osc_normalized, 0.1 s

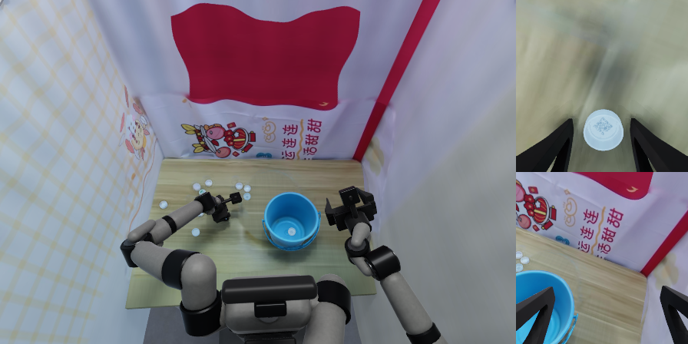R 281 -246 429, 93 6 -35, 17 -94 29, 89. L 431 150 18, 8 -24 -97, -94 -34 0, 48. Camera -106 23 1179, 54 -2 -84, -5 -100 -1

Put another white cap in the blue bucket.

[0.000, 0.000, 0.000, 0.000, 0.000, 0.000, -0.98, -0.001, 0.001, -0.002, -0.005, -0.001, 0.001, 0.13]
